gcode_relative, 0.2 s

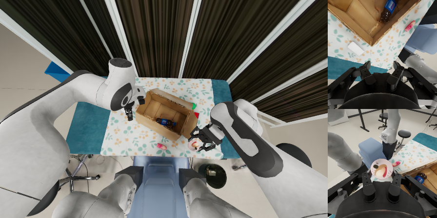R 280 -188 226, -48 51 -71, 73 69 0, 56. L 434 202 270, -23 19 -96, -90 -41 14, 74. Camera 249 -12 842, 36 1 -93, 5 -100 1

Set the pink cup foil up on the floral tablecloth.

T1 G91 G1 X-3.7 Y-2.6 Z-3.5 A0.0 B-0.1 C-2.8 S16.5
T2 G91 G1 X0.7 Y-13.0 Z-1.3 A0.0 B0.8 C-2.0 S74.0
